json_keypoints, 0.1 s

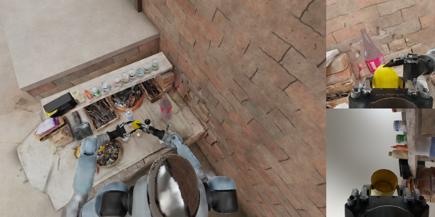R 430 173 274, 29 88 38, 15 35 -92, 53. L 428 179 279, 49 -82 -30, -86 -41 -29, 52. Camera 15 27 1350, 44 -3 -90, -5 -100 1
{"right": {"points": [395.3, 67.6, 228.6, 424.2, 160.4, 307.9, 435.4, 185.8, 240.5]}, "left": {"points": [369.2, 278.0, 314.2, 396.6, 164.7, 268.3, 458.8, 194.1, 289.3]}}

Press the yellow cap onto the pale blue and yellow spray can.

{"right": {"points": [395.5, 67.6, 228.3, 427.3, 167.5, 288.9, 432.2, 178.8, 259.2]}, "left": {"points": [369.2, 278.0, 314.0, 414.0, 173.0, 274.0, 441.4, 185.9, 283.2]}}
